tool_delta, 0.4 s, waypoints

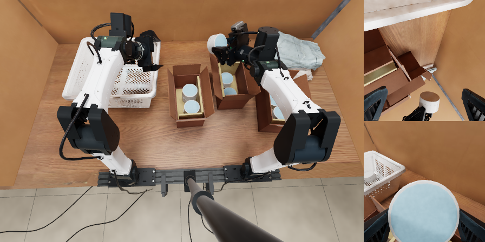R 152 525 504, -64 34 69, 75 7 66, 72. L -91 544 481, 58 66 49, -7 -55 83, 90. Camera 790, 0 94 34, 100 0 0

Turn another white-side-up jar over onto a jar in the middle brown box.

R530544469493480459459 L591504494506536482501
